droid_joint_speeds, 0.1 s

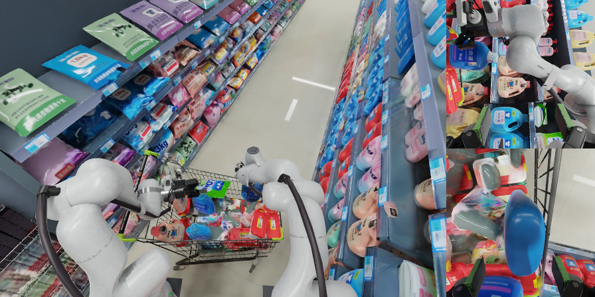R joints 6 63 6 -83 -19 141 -60, 668 -158 873, -3 -10 -99, 100 -9 -2, 88. L joints 48 35 -35 -138 -83 108 76, 477 112 1139, 27 -96 0, 0 0 100, 87. Camera -77 6 2151, 63 3 -78, 7 -100 2

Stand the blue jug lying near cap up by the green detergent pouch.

[0.00, 0.01, 0.00, 0.02, 0.00, -0.01, 0.01, 0.00, 0.00, 0.00, 0.00, 0.00, 0.00, 0.00, 0.00, 0.01]
